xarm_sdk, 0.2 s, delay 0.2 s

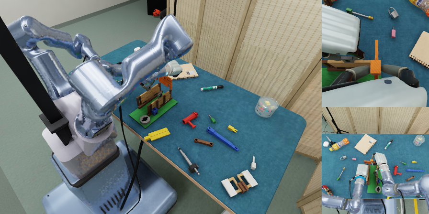R 465 18 186, 1 65 -76, 100 -1 1, 17, tips -6 77 132, -4 118 139, -12 86 85, -30 85 81, -49 91 78. L 388 62 110, 0 -16 -99, 100 0 0, 30, tips -8 68 134, -6 122 142, 5 86 86, 23 87 81, 41 93 79. Camera -130 -521 780, 49 47 -73, 68 -73 0
right.set_servo_cartesian([464.6, 17.6, 185.8, 179.5, -40.6, 89.7])
right.set_gripper_position(140)
right.move_thumb(-5.7, 76.8, 131.7)
right.move_index(-4.0, 117.7, 138.7)
right.move_middle(-12.1, 86.0, 85.2)
right.move_ring(-30.1, 85.5, 80.6)
right.move_little(-49.2, 91.0, 77.9)
left.set_servo_cartesian([388.4, 61.6, 110.5, 179.9, 9.0, 90.2])
left.set_gripper_position(253)
left.move_thumb(-7.6, 68.4, 134.5)
left.move_index(-6.1, 122.0, 141.8)
left.move_middle(4.7, 86.0, 85.6)
left.move_ring(22.6, 87.0, 81.0)
left.move_little(41.2, 93.4, 78.5)

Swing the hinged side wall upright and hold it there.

right.set_servo_cartesian([464.1, 15.8, 180.3, 179.9, -40.3, 89.9])
right.set_gripper_position(0)
right.move_thumb(-5.8, 76.2, 131.9)
right.move_index(-4.0, 117.4, 138.6)
right.move_middle(-12.1, 85.9, 85.2)
left.set_servo_cartesian([388.4, 61.2, 110.5, 180.0, 9.1, 90.1])
left.set_gripper_position(0)
left.move_thumb(-7.8, 68.3, 134.5)
left.move_index(-6.1, 121.5, 141.7)
